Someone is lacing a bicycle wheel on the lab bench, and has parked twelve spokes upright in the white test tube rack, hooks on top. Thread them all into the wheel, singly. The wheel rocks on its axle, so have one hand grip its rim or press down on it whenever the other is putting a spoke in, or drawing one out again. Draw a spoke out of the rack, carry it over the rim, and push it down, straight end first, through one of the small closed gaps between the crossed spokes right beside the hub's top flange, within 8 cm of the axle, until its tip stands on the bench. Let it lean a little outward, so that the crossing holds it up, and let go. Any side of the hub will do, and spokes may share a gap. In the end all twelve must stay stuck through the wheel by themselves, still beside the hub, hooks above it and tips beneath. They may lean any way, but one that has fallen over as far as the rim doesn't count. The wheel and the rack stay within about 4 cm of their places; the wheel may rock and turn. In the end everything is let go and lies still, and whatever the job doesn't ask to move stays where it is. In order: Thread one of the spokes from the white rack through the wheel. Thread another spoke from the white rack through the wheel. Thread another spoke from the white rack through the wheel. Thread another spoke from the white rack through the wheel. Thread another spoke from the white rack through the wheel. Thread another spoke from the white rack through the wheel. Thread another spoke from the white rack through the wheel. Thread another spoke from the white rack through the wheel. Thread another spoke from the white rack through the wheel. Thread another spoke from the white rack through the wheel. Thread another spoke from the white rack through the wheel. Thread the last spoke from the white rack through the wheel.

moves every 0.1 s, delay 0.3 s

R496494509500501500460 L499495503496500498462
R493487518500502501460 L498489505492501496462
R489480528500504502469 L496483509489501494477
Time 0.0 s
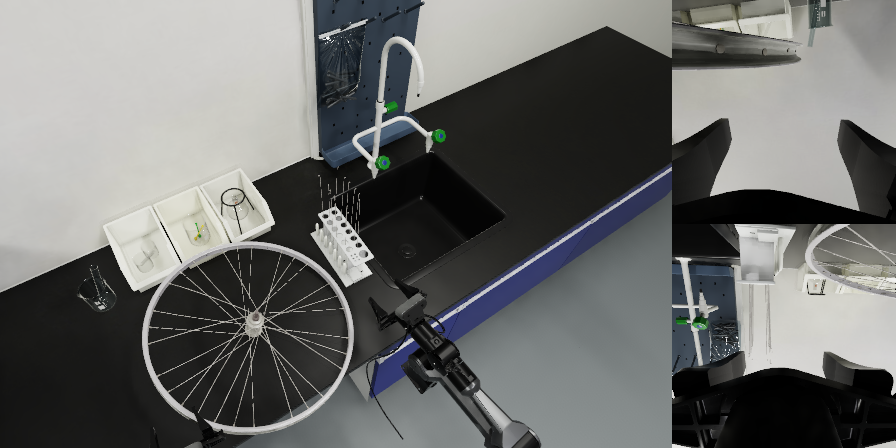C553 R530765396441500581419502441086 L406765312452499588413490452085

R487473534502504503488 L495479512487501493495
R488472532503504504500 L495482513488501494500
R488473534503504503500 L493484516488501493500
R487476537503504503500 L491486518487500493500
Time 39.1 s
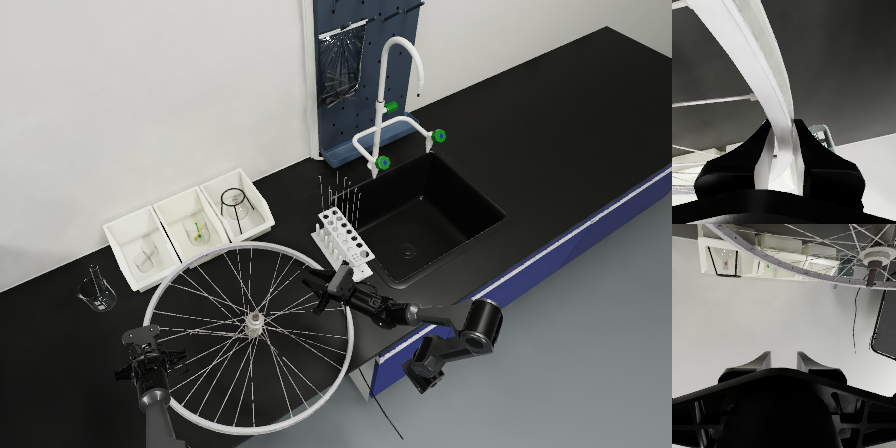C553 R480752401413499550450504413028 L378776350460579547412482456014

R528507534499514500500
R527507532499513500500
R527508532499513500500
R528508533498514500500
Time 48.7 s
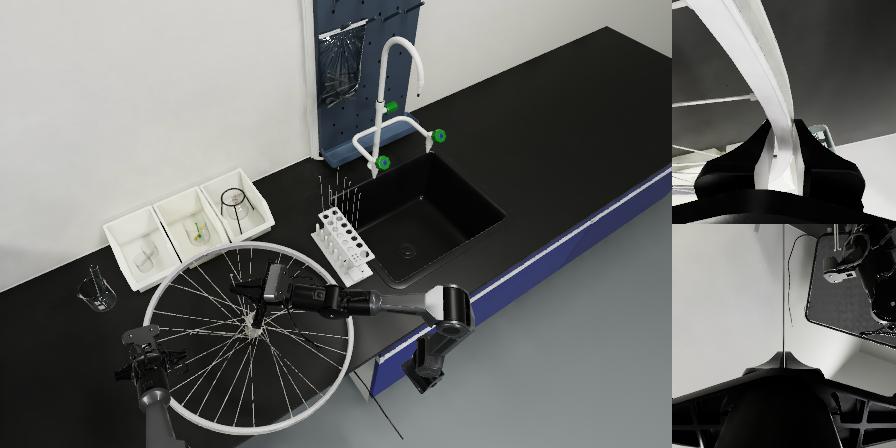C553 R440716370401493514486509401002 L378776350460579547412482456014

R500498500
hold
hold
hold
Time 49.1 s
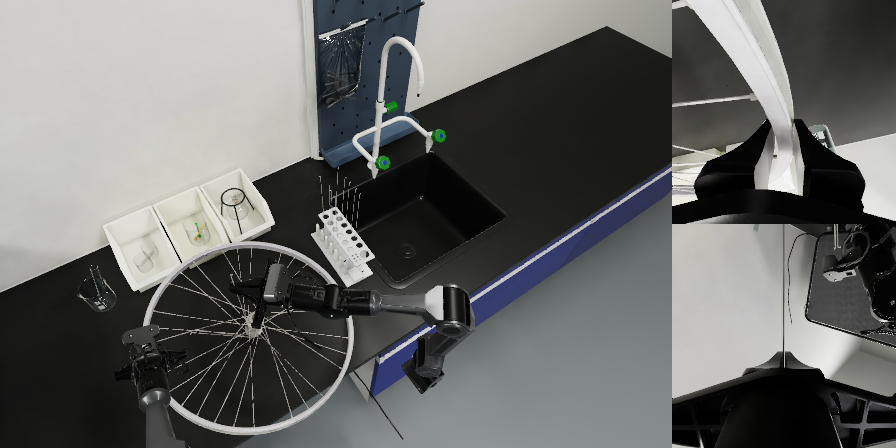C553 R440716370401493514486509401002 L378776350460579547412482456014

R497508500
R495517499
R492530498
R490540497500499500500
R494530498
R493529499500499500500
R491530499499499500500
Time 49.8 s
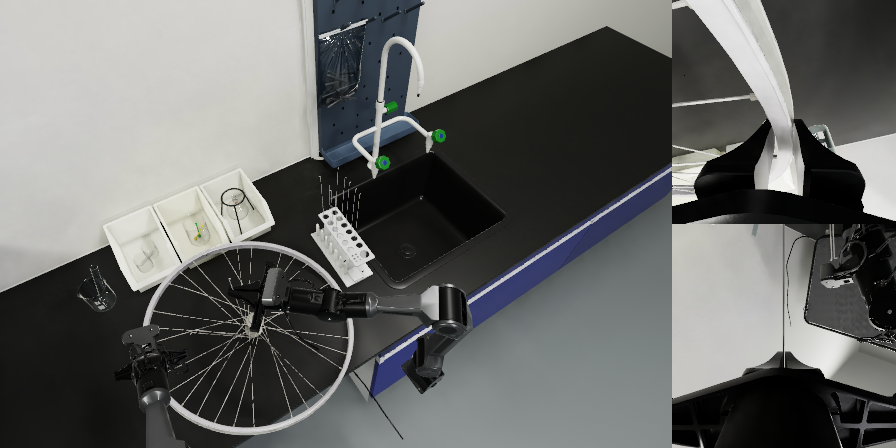C553 R438721369401493513486509401002 L378776350460579547412482456014

R488536500497499498500
R486541501496499496500
R491527501497500498500
R493525500498500497500
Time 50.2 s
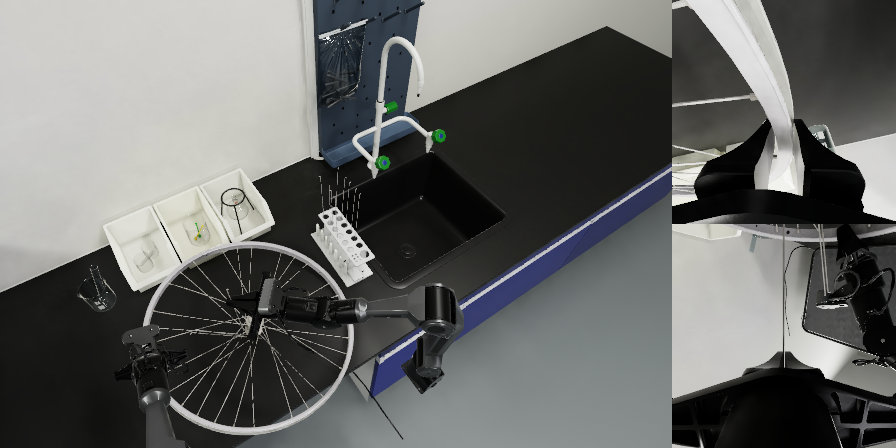C553 R434733369401495513487508401002 L378776350460579547412482456014

R494526500498500496500
R495523500498500497500
R496522500499500496500
R498519499500500496500
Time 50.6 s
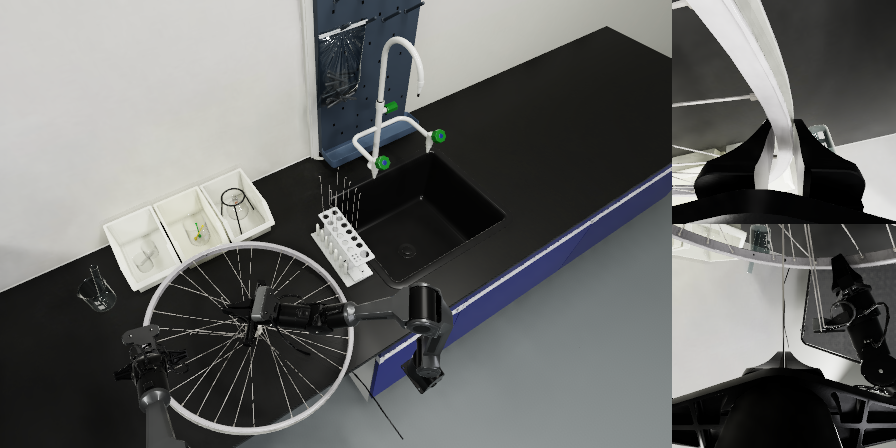C553 R430743370401500512488507401002 L378776350460579547412482456014

R499517498500500496500
R500513498500500497500
R501511498501500497500
R501510498
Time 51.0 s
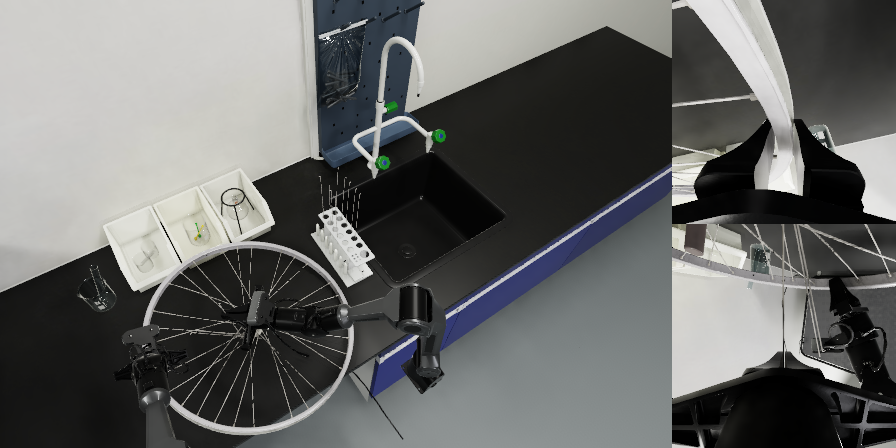C553 R428751370401505512488508401001 L378776350460579547412482456014

R501510498501500497500
R502510499500500497500
R502509499500500497500
R502507499
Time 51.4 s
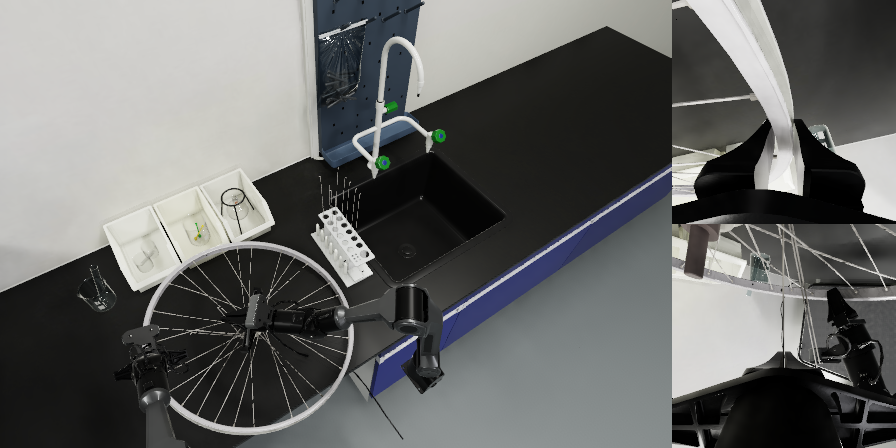C553 R427755370401508512489510401001 L378776350460579547412482456014

R503505499
R503503499
R503503499
R503503499
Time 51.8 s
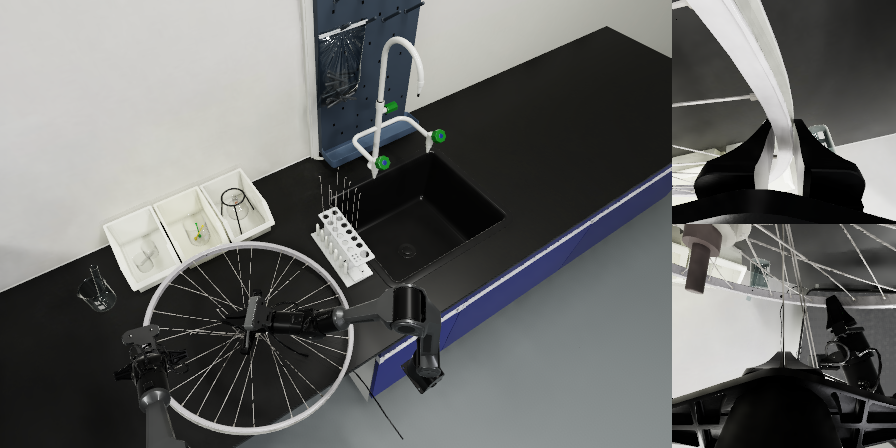C553 R427757370401510512489510401001 L378776350460579547412482456014

R503503499
R503503499
R503503499
R502503500
R502503500
R502503500
R501503500
R501502500
R500502500
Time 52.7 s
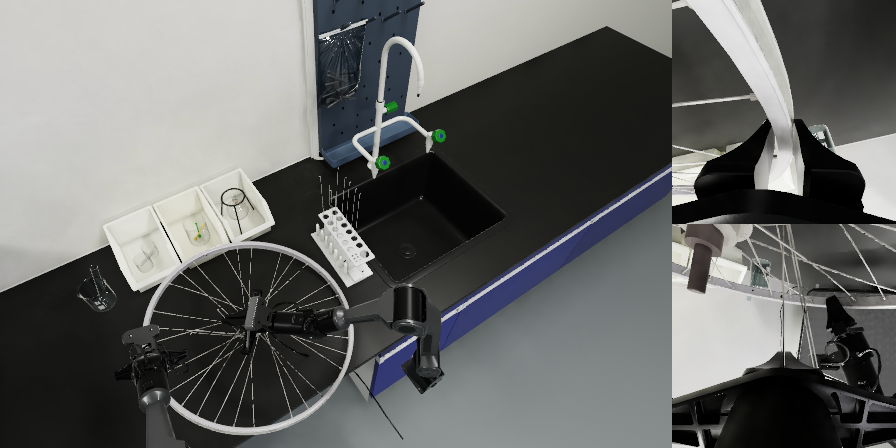C553 R427757370401510512489511401001 L378776350460579547412482456014

R500502500
R500502500
R500502500
R500502500
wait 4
R500502500500500499540
R500502500500500499540
R499495500501500501527
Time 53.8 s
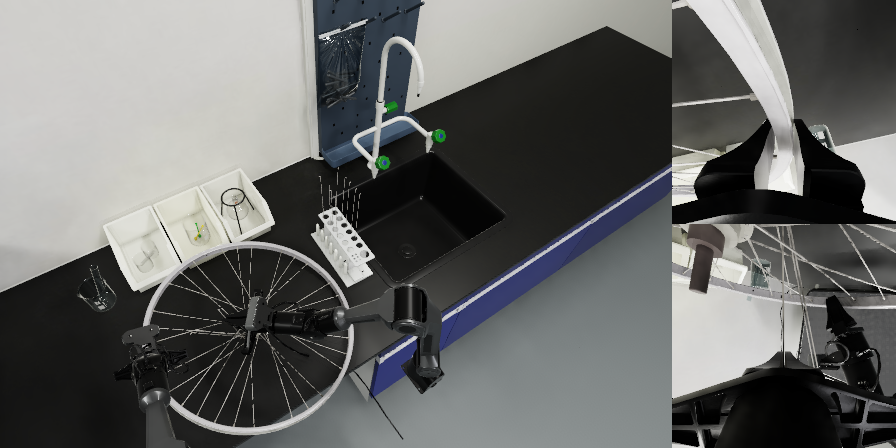C553 R427757370401510512489511401001 L378776350460579547412482456014

R497486502503500505508
R497486502503500505500
R497486501503500505500
R498489501502500504500
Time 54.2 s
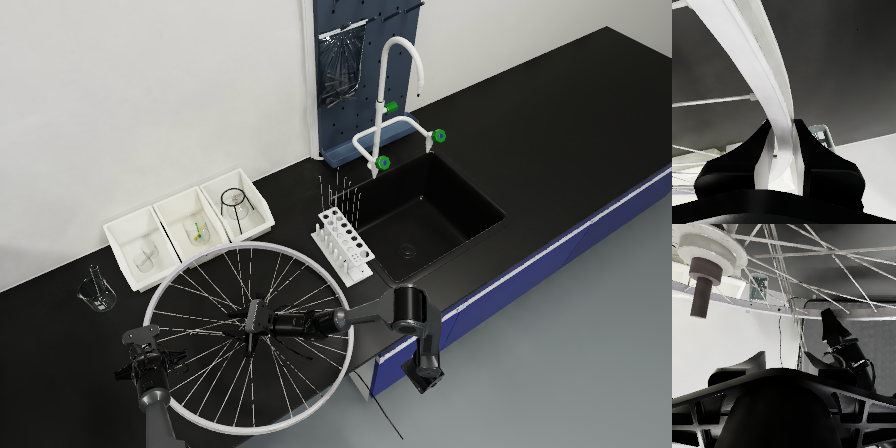C553 R428761369402516512489508401041 L378776350460579547412482456014

R511491500500500503500
R524492499499500503500
R537491497498500504500
R543490497497500504500
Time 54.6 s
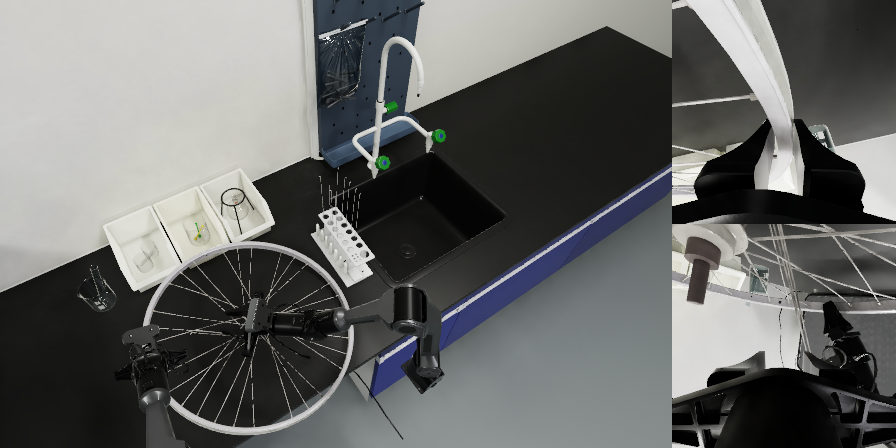C553 R428758369401512512489510401041 L378776350460579547412482456014

R539491497497500504500
R537494504498502503500
R537498510498503502500
R537502520498506501500
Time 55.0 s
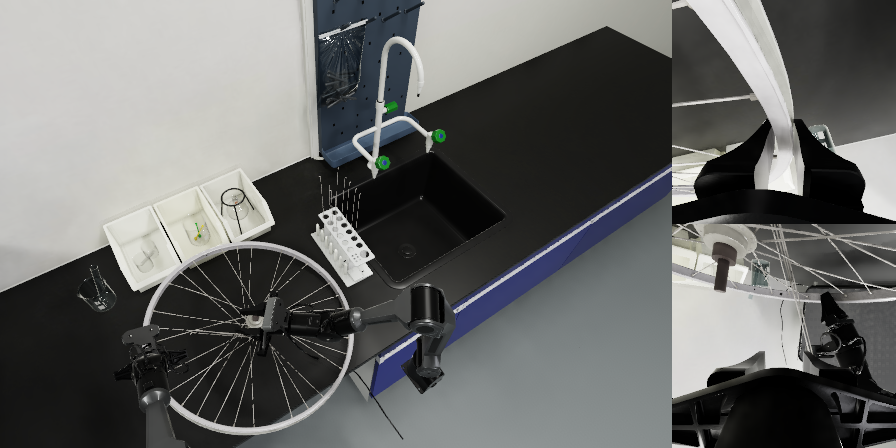C553 R439755368401508512489507401041 L378776350460579547412482456014

R535504526498508501500
R532506527499508500500
R530508529499509500500
R529509531499510499500
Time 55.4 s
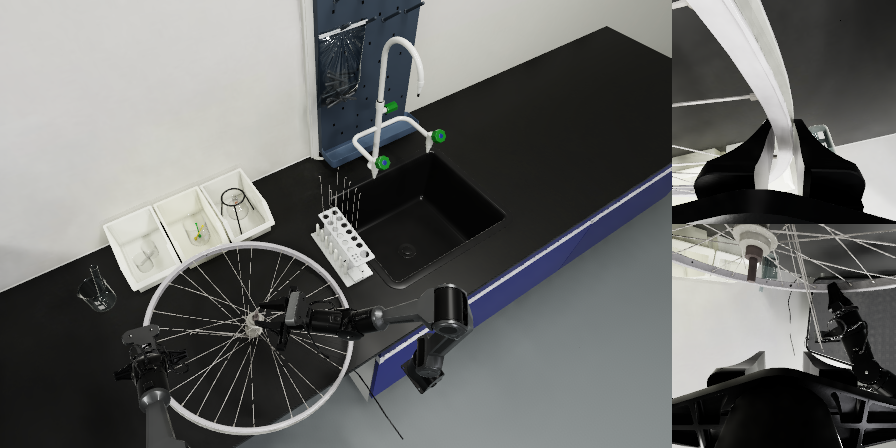C553 R451752372402504517483505402041 L378776350460579547412482456014

R527510530499510499500
R528510531499510499500
R528511532499511498500
R527511531499511498500
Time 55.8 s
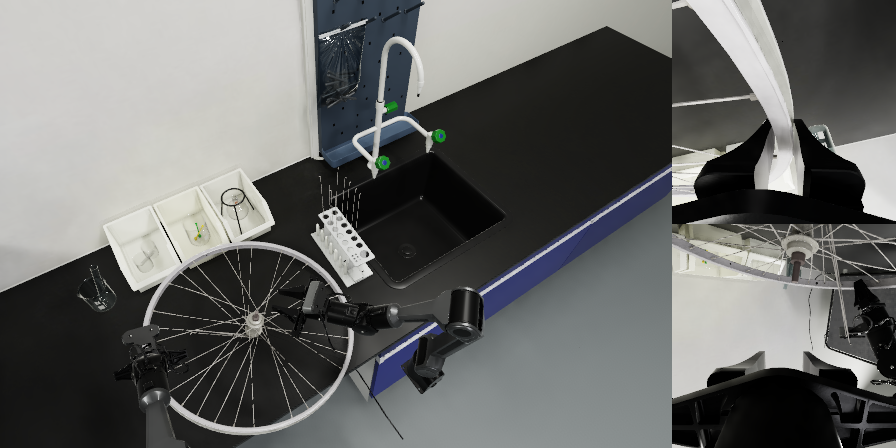C553 R461751382404502527473504404041 L378776350460579547412482456014

R527512530499511498500
R528513532499512498500
R526514531498512498500
R527513531498512498500
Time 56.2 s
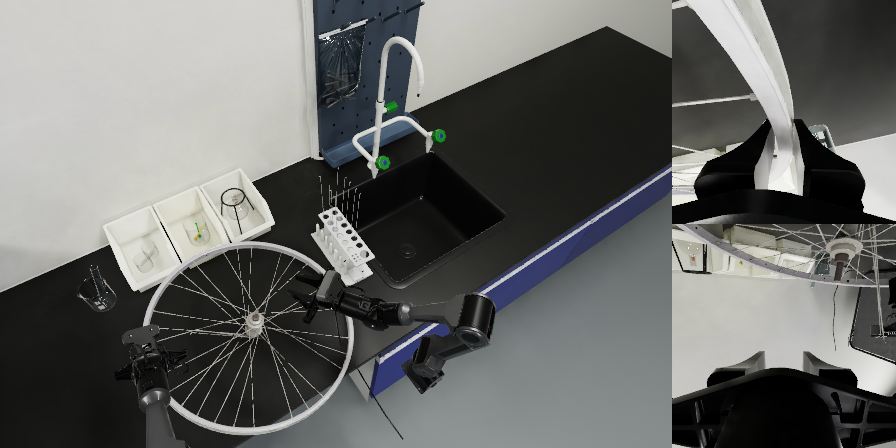C553 R471750393408500540460504408041 L378776350460579547412482456014

R528513532498513498500
R527513531498512498500
R527514532498513498500
R528514533497513498500
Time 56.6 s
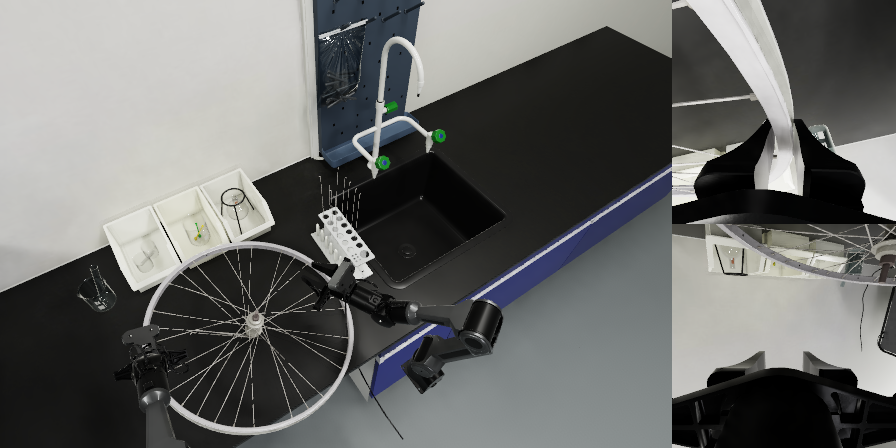C553 R481750403415498553447503415041 L378776350460579547412482456014

R526514531497512497500
R527513531497513498500
R527514531497513498500
R526515530497512498500
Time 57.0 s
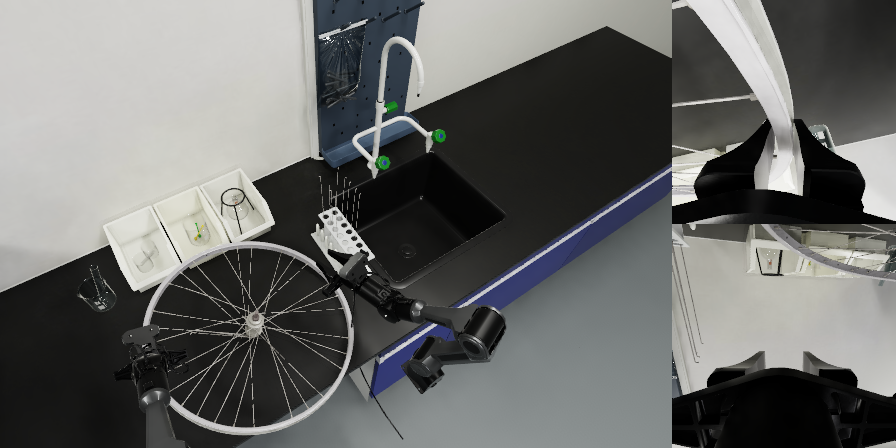C553 R492750416426497567433502426041 L378776350460579547412482456014

R526515532496512498500
R526517534496513497500
R524518533496512497500
R522515535496511498500
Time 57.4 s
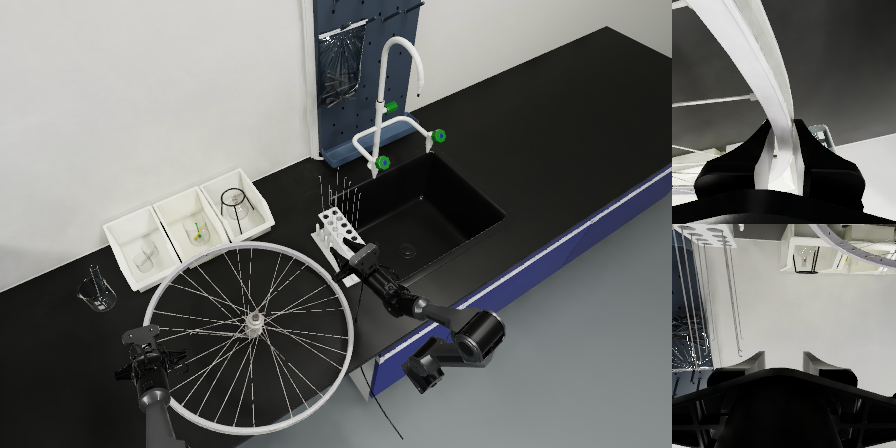C553 R500749424435496576424501435041 L378776350460579547412482456014

R522513538496512499500
R519512535496510499500
R514512535497508498500
R509512535497507498500
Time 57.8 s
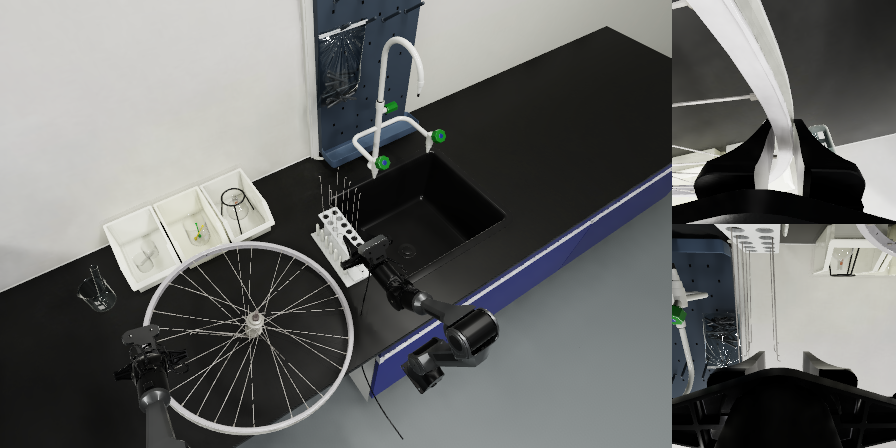C553 R510751435447497585415500447041 L378776350460579547412482456014

R503512526497504498500
R497512522497502498500
R494511520497501499500
R493511520497500499500
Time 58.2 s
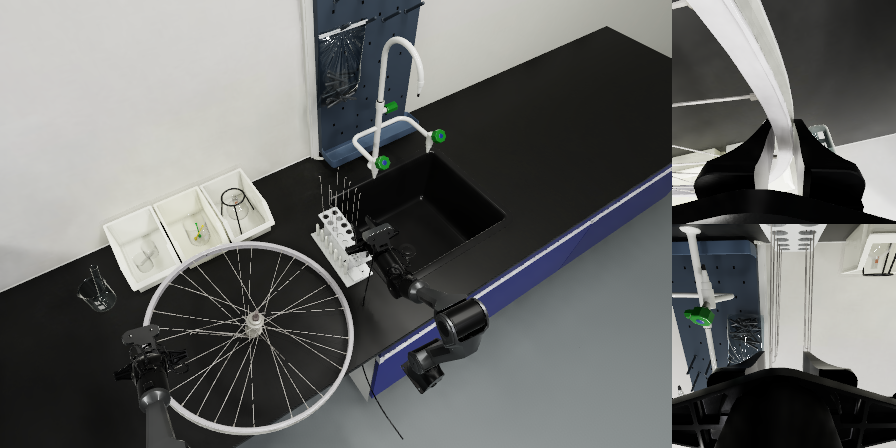C553 R515751446456498590410500456041 L378776350460579547412482456014

R494511515
R495510512
R494510510
R493510511
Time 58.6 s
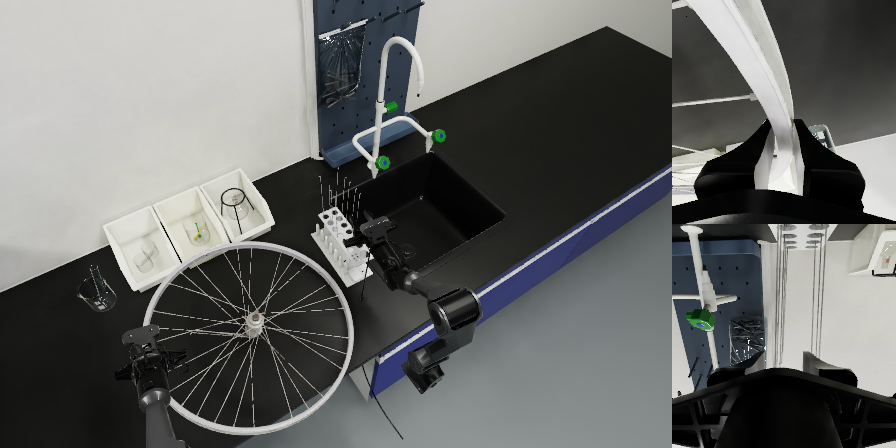C553 R514751452458498591409499458041 L378776350460579547412482456014

R493511510
R493510510
R494510509
R495510507
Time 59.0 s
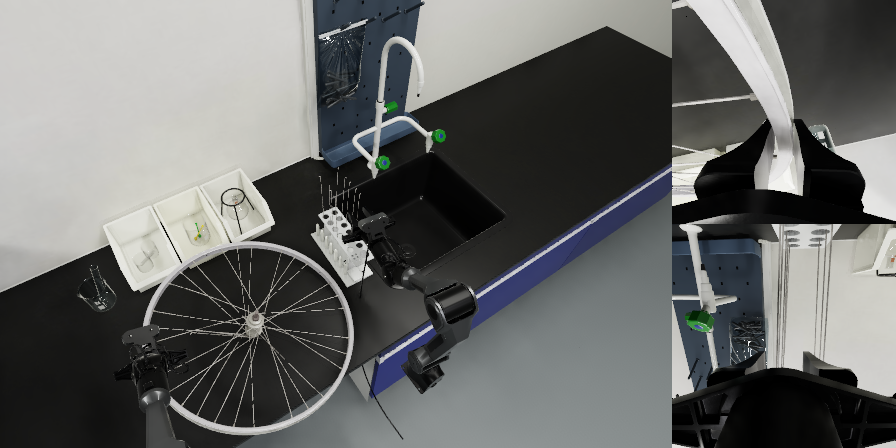C553 R513751455458498591409499458041 L378776350460579547412482456014

R496510504
R497510502
R497510502
R497510502
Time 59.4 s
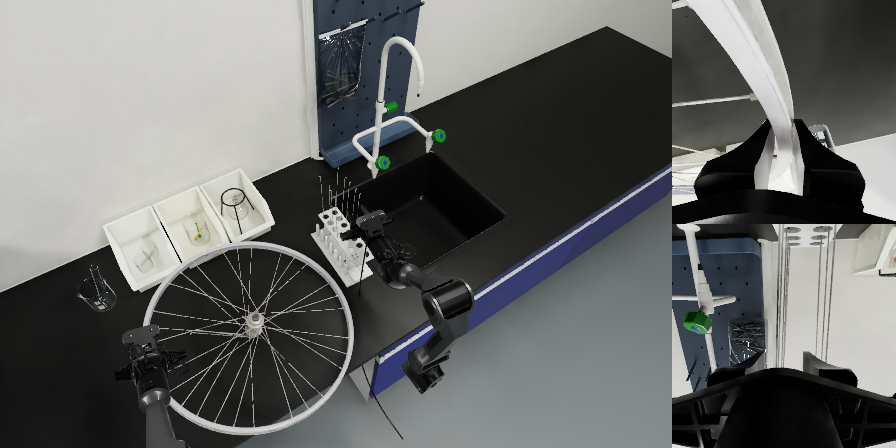C553 R512751457458498591409499458041 L378776350460579547412482456014

R497510502
R498508501
R499505500
R500503500
R500502500
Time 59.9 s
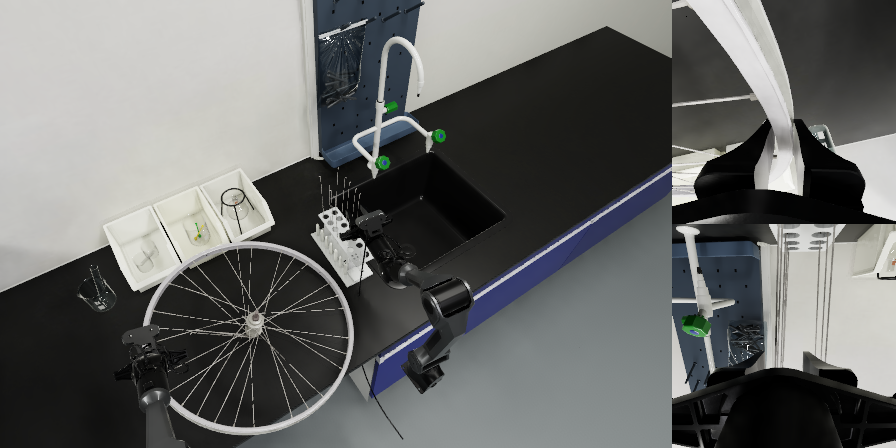C553 R511753458458499591409499458041 L378776350460579547412482456014

hold
hold
hold
hold
